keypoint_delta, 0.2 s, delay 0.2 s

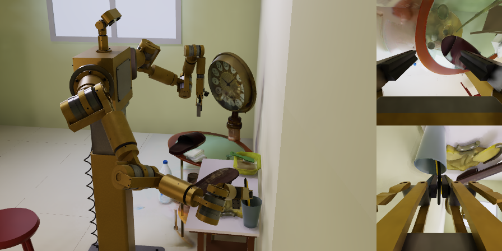R 212 762 1341, 34 49 80, -94 11 33, 8. L 65 757 2263, -2 100 1, -11 0 -99, 91. Camera 899, 0 34 94, 100 0 0

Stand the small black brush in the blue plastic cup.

R500503501491502502506500497 L498501501499500500500500500
